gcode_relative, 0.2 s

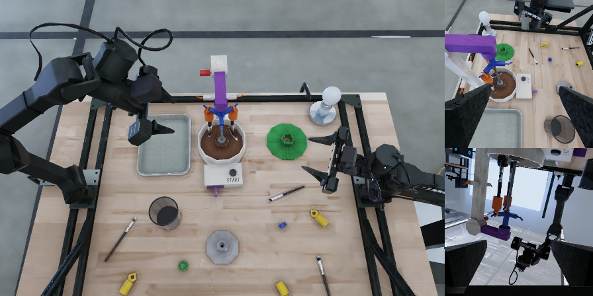R 69 -234 196, 30 96 -2, -94 29 -18, 80. L 97 135 362, 0 -74 -67, -100 -2 2, 80. Camera -294 4 1020, 42 1 -91, 0 -100 -1

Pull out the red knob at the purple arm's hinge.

T2 G91 G1 X79.0 Y-32.6 Z-29.5 A-1.6 B-0.3 C0.5 S79.8
